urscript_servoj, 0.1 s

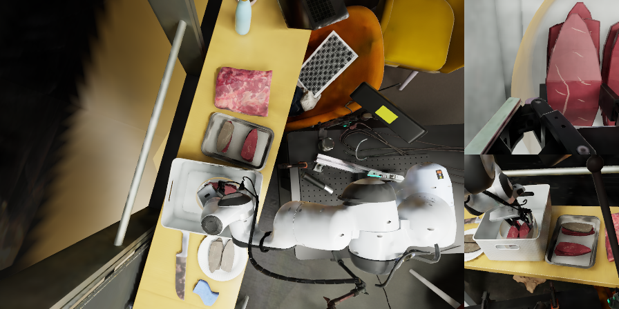R joints 4 43 -2 -97 -15 137 25, 661 -16 63, -4 -20 -98, 19 96 -20, 56. Camera 603 -141 1175, 0 -3 -100, -100 2 0
servoj([0.0660, 0.7449, -0.0419, -1.6925, -0.2587, 2.3879, 0.4291])
rq_move(94)

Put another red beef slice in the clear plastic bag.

servoj([0.0684, 0.7265, -0.0405, -1.7052, -0.2589, 2.3809, 0.4310])
rq_move(61)
